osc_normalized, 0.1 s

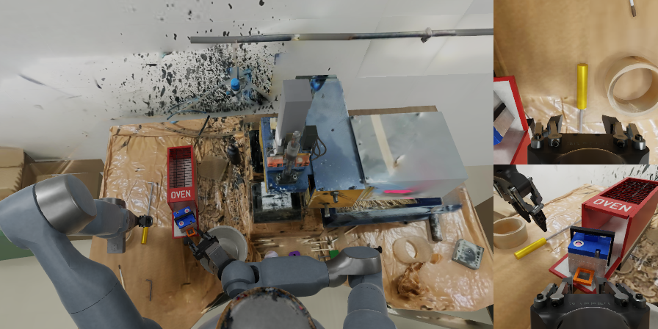R 386 191 56, 63 53 -56, 64 -77 -1, 32. L 439 367 64, 31 -1 -95, 5 100 1, 60. Camera 48 24 1187, 47 -3 -88, -5 -100 1

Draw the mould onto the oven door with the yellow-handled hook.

[0.003, -0.011, 0.001, 0.002, -0.007, 0.040, 1.00, 0.000, 0.000, 0.000, 0.000, 0.000, 0.000, -0.16]
